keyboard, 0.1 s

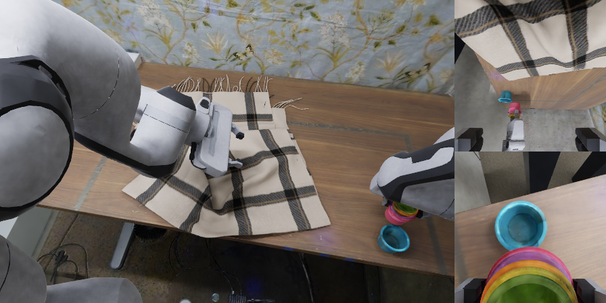R 461 695 341, 0 100 -3, -91 1 42, 70. L 30 591 457, 85 53 -7, 8 0 100, 78. Camera 807, 0 80 60, 100 0 0

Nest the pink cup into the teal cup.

R> a1 s5 x4 L> x1
